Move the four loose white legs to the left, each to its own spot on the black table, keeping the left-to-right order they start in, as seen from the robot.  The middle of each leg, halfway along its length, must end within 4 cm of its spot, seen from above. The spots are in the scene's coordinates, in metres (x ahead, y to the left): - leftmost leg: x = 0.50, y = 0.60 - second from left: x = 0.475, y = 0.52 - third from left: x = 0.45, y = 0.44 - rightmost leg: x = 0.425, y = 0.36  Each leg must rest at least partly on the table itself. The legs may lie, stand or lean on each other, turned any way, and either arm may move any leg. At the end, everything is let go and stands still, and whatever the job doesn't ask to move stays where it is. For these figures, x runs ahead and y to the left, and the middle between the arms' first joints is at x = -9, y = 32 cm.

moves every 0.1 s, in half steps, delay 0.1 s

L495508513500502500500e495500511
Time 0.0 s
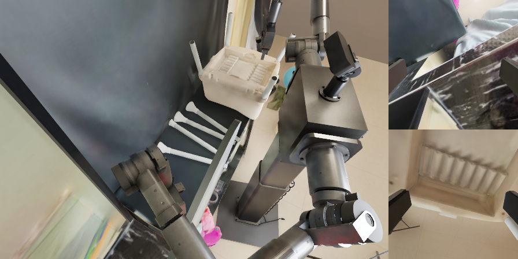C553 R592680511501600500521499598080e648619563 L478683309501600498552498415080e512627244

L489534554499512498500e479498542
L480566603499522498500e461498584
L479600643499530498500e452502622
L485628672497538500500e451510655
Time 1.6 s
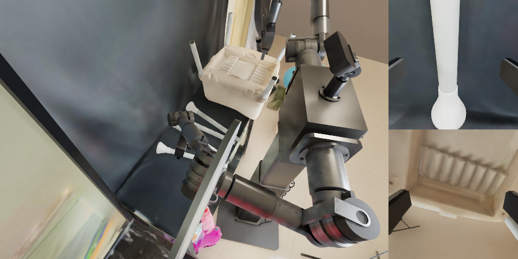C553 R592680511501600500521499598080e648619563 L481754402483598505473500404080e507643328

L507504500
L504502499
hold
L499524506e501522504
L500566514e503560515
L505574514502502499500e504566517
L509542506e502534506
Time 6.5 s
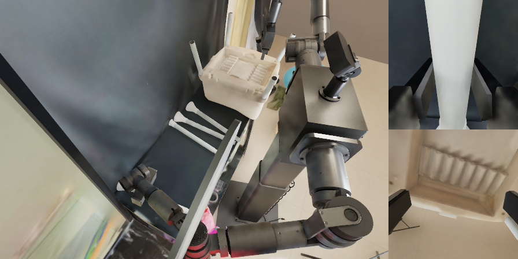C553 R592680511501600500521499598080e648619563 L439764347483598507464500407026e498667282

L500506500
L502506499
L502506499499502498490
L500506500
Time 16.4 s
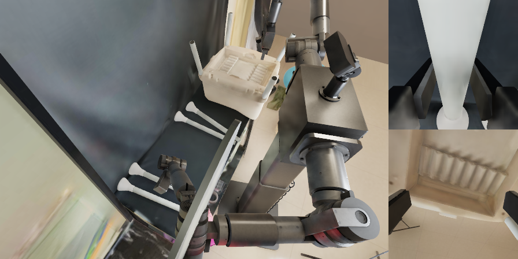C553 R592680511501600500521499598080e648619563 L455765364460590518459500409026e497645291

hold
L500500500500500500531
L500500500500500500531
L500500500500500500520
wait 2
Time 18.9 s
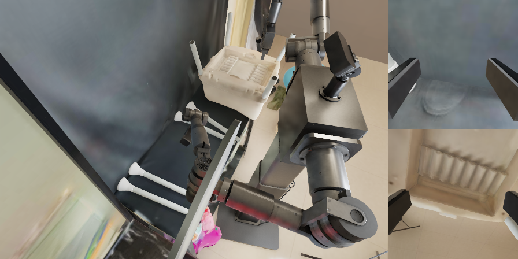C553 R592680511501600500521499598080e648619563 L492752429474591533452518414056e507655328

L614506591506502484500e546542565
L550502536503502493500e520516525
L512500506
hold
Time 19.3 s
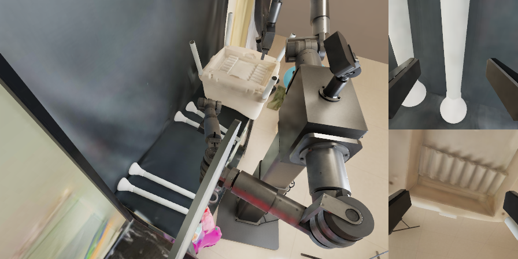C553 R592680511501600500521499598080e648619563 L512753446483591537452526416056e515664341

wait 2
L501524509e508522504
L507568520e524562517
L513580518e530570518
L516544508e516538508
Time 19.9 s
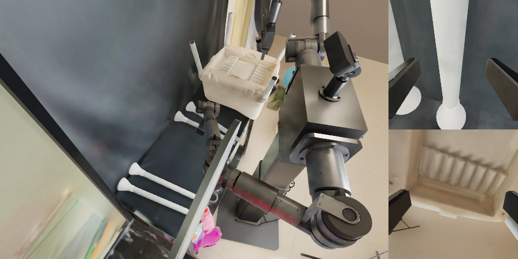C553 R592680511501600500521499598080e648619563 L511761448483591537453526416056e517669342

L508512501
hold
hold
hold
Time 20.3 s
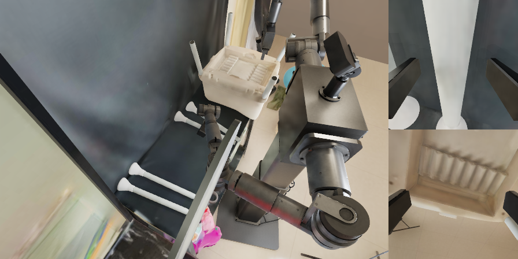C553 R592680511501600500521499598080e648619563 L512765448483591537453526416056e519674343

hold
L500500500500502500460
L500500500500502500460
L500500500500500500464
L500500500500500500476
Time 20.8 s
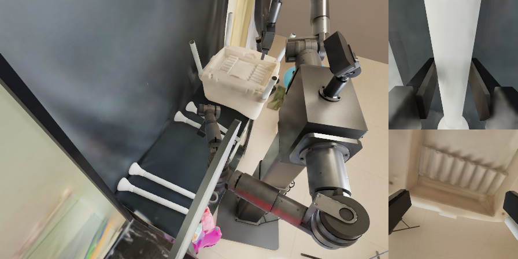C553 R592680511501600500521499598080e648619563 L512765448483591538452526416024e519674343

L500500500500500500476
L500500500500500500476
L498482497
L494466492
L481444474
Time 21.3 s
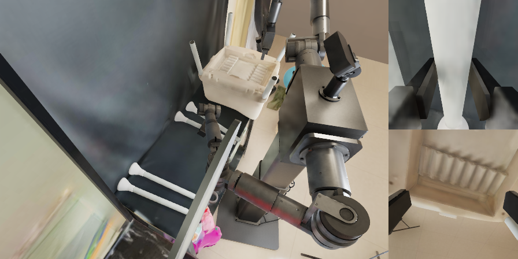C553 R592680511501600500521499598080e648619563 L513763448484591537452526416024e518673342

L470428458497500502490
L460434447495498503490
L458444444496498505490
L474470467
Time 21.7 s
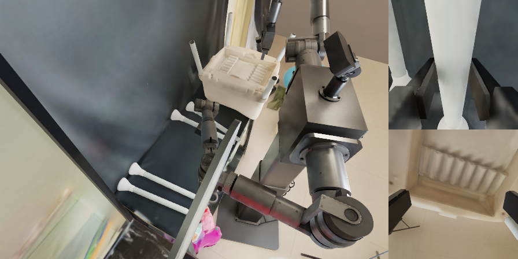C553 R592680511501600500521499598080e648619563 L507750439483592535452523415024e512665336

L489490491
hold
hold
L481508480497500502490e494502487
L430526419492498506490e473504445
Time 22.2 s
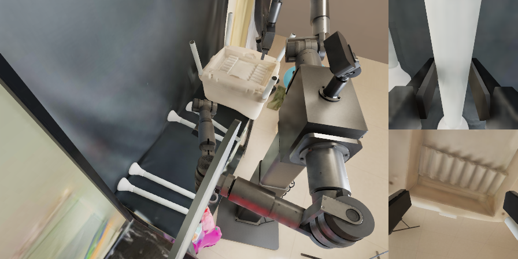C553 R592680511501600500521499598080e648619563 L504748435481592534452522415024e509662330

L381546349485494510490e453508393
L356558294479492512490e448512358
L373560276478492511490e459512345
L405550298482492506490e473510362
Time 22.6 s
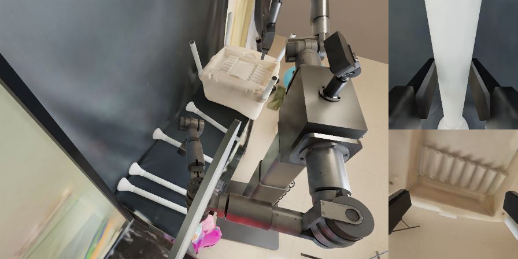C553 R592680511501600500521499598080e648619563 L481757403473594523453508412024e501664311

L445532365488494501490e487506406
L477514443e497502461
L495502489
hold
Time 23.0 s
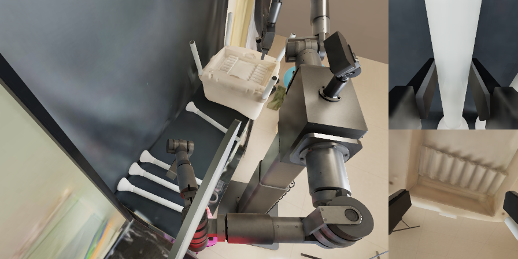C553 R592680511501600500521499598080e648619563 L471763379471595514456500410024e498665293

hold
hold
R500500500500500500476 L500502500
R500500500500500500476 L502504499
R500500500500500500493 L502506499
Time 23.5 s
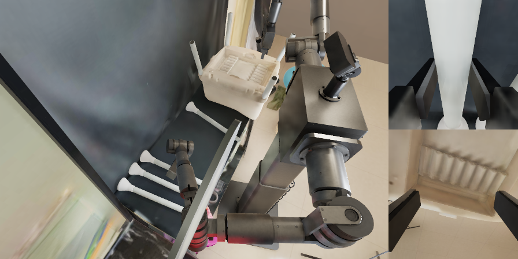C553 R592680511501600500521499598061e648619563 L471763379471595514456500410024e498665293

L500506500
L500504500
L500504500500502503490
L500506500
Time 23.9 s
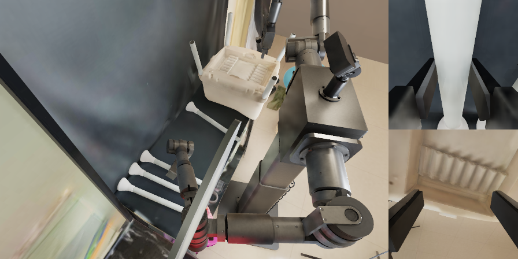C553 R592680511501600500521499598058e648619562 L471764379470594515456500410024e498665293

Re508490494 L500506500
Re508488494 L500506500
L500506500
L501504502
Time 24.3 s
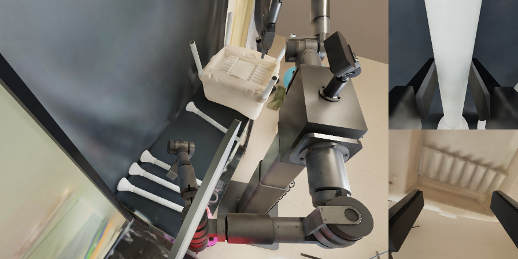C553 R592680511501600501521499598058e649618562 L471765379470594515455500411024e498666294

L501502502
L500500500
hold
hold
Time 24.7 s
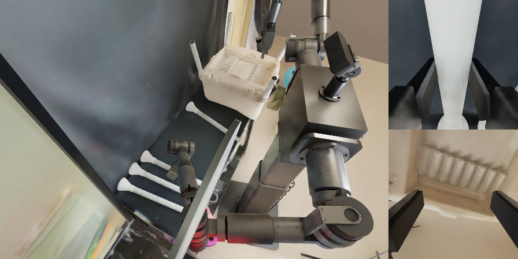C553 R592680511501600501521499598058e649618562 L471765380470594515455500411024e498666294

hold
L500500500500500500530
L500500500500500500530
L500500500500500500519
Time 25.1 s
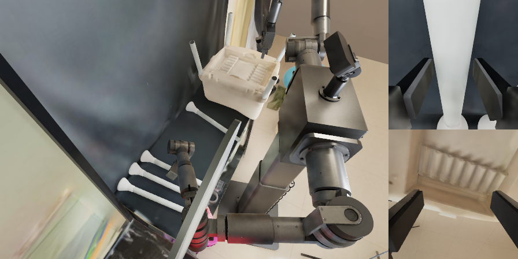C553 R592680511501600501521499598058e649618562 L471765380470594515455500411044e498666294

hold
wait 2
L500482500
L502462499
L490436490499498498500
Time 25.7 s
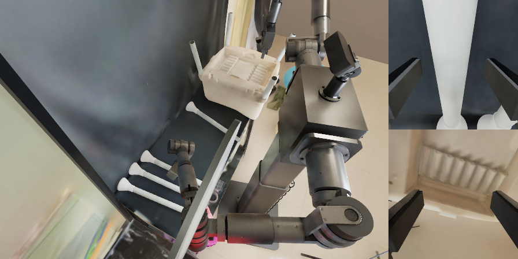C553 R592680511501600501521499598058e649618562 L472763379470594514455499411053e498665293

L479418481498498494500
L454422459495496489500
L436432438492492481500
L430434429491488480500
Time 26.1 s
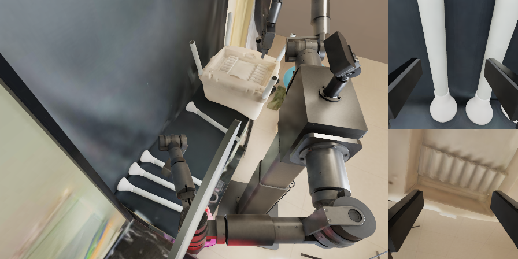C553 R592680511501600501521499598058e649618562 L467749373478597510456499410053e497657289

L430434429492488481500
L438442441494490485500
L449452453494492487500
L473474475495496493500
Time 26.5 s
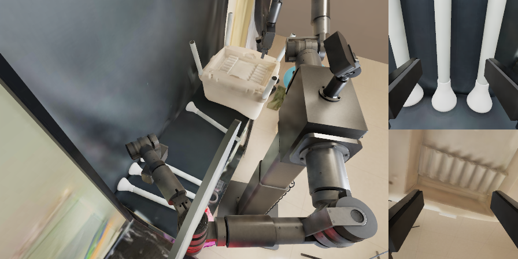C553 R592680511501600501521499598058e649618562 L453736358491600502462499407053e497652287

L492492496
hold
hold
hold
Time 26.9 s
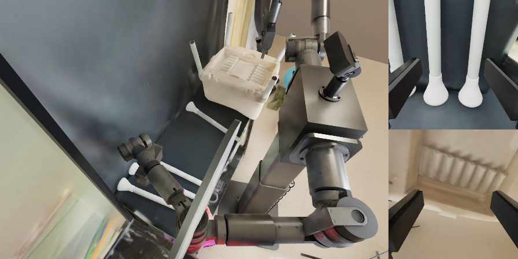C553 R592680511501600501521499598058e648617562 L451733356492600501463498407053e497651288

hold
R494498502503502500500e494494499
R476496507506510501500e479478495
R450494513511518502500e459458487
R424494515518524504500e432440480
R402498511519528506500e404434472
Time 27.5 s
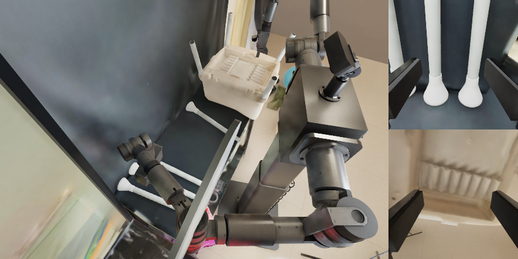C553 R583679513499600507531494595058e642611560 L451733356492600501463498407053e497651288

R385506501520526508500e379438468
R369518485519524509500e353448460
R357536462515520511500e335468451
R355556438511516512500e323492444
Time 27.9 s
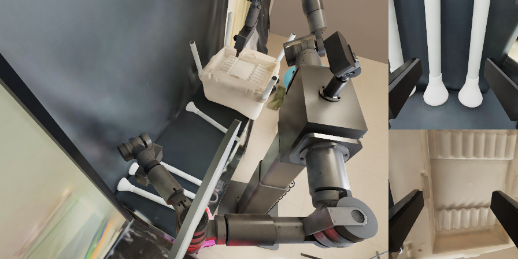C553 R556680512492597521552486584058e617600552 L451733356492600501463498407053e497651288

R363574414504512509500e323516437
R376588392497508510500e330540434
R397594379491506509500e350558435
R423592378489504505500e372566437
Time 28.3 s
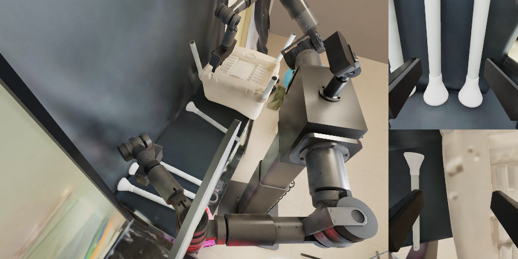C553 R527695494484596524562491578058e582603540 L451733356492600501463498407053e497651288

R444584387488504504500e398564443
R465566409490502503500e427554456
R485540444493500500500e459534473
R498516477e485514489
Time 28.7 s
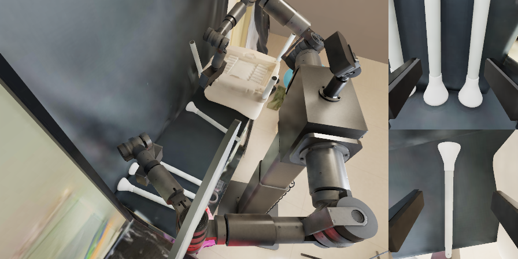C553 R515710474481597517565499576058e563614530 L451733356492600501463498407053e497651288

R499502496
hold
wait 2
R497520502e492514499
R491566504502502499500e476550500
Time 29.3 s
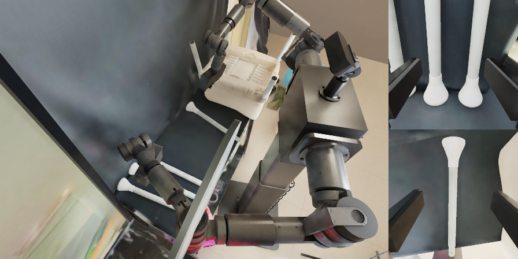C553 R515711472481597516564500576058e561618529 L451733356492600501463498407053e497651288

R488622504e462594502
R497660500e461624503
R515668497e470632502
R527648493e481618501
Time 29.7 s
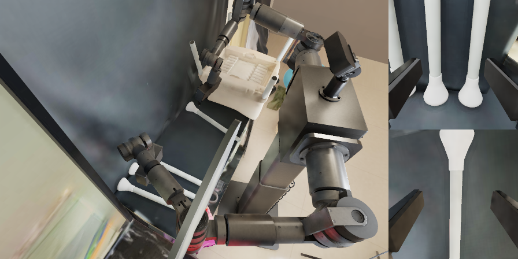C553 R511737473480596517565500576058e555635529 L451733356492600501463498407053e497651288

R526598491e493580500
R515542494e498532501
R504510499
hold
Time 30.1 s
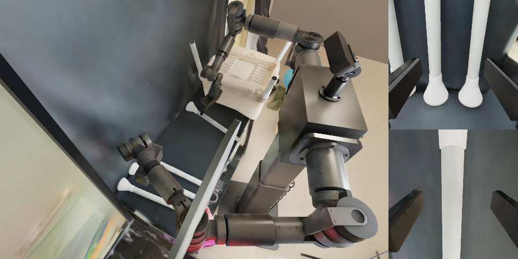C553 R515753472482597517565499576058e552650529 L451733356492600501463498407053e497651288

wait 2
R496524498e500518500
R493568497498502501500e495554493
R498580497e497562492
R504544499e498534494
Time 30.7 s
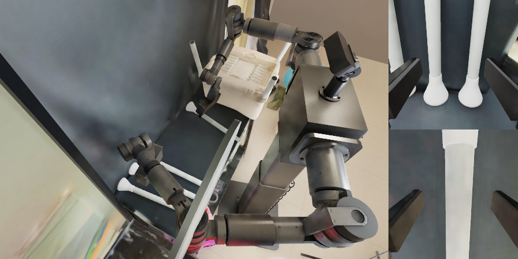C553 R513761472481597516566501576058e552655529 L451733356492600501463498407053e497651288

R504510499
hold
hold
hold
R500500500500502500460
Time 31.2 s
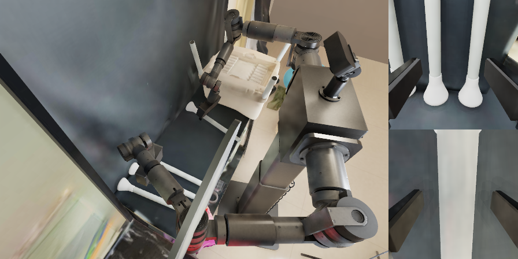C553 R514765472482597516566500575058e552659528 L451733356492600501463498407053e497651288

R500500500500502500460
R500500500500500500463
R500500500500500500475
R500500500500500500475
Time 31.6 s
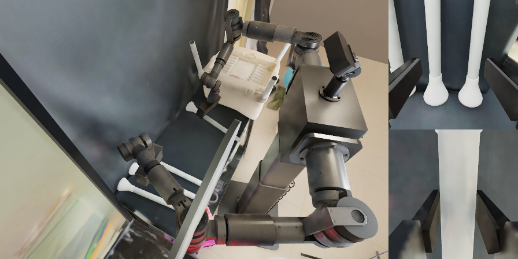C553 R514765472481597516566500575026e552658528 L451733356492600501463498407053e497651288

R500500500500500500475
R498484497
R494466492
R479444473
R470428458498496501490
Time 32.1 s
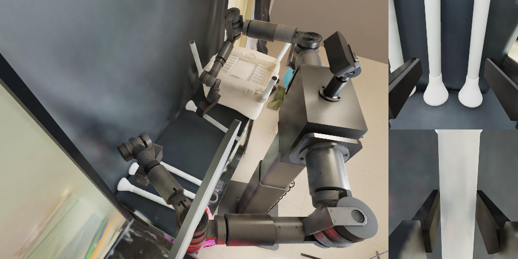C553 R513760470482597516567500575026e551656527 L451733356492600501463498407053e497651288

R460434447498494504490
R458446444498494504490
R476472466
R492492489
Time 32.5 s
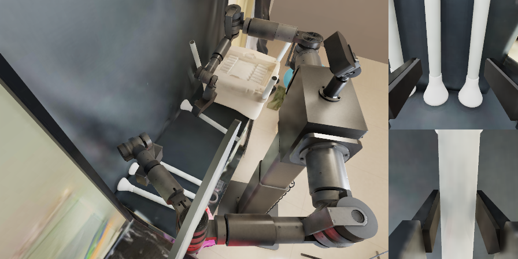C553 R506748460480597514564502577026e547651521 L451733356492600501463498407053e497651288

hold
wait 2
R495502496e497500495
R484508484499498498490e491504480
R468516466499496498490e482510461
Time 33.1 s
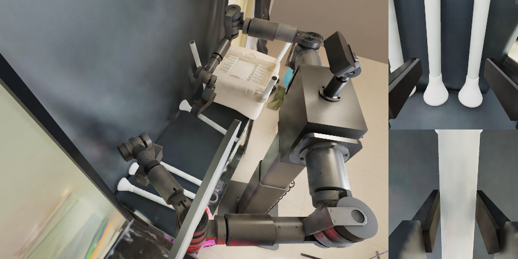C553 R504748459480597514563502577026e546651518 L451733356492600501463498407053e497651288

R456524448500494497490e474516440
R450530433498492497490e471518425
R443534420496492498490e470520413
R437536412497492500490e474524401
